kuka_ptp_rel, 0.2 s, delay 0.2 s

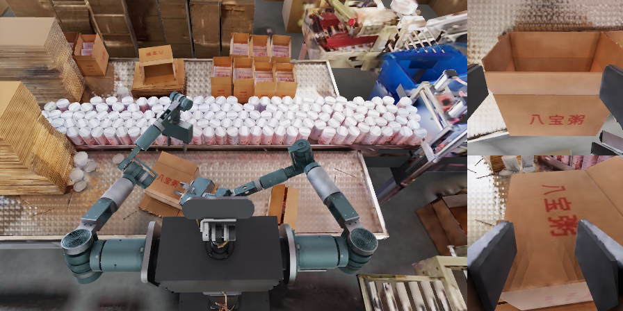R joints -14 105 -21 -87 5 43 90, 364 197 187, 46 78 -43, 86 -50 0, 40. L joints -152 -99 132 -47 -36 115 -15, 576 223 225, -21 10 -97, -41 -91 0, 80. Camera -179 -14 1314, 54 -3 -84, -2 -100 2

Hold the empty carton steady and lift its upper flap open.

R: PTP_REL {A1 -1.12, A2 -0.19, A3 -0.07, A4 0.26, A5 -1.03, A6 -0.10, A7 -0.21}
L: PTP_REL {A1 0.58, A2 -0.18, A3 0.11, A4 0.88, A5 0.10, A6 -0.99, A7 0.30}
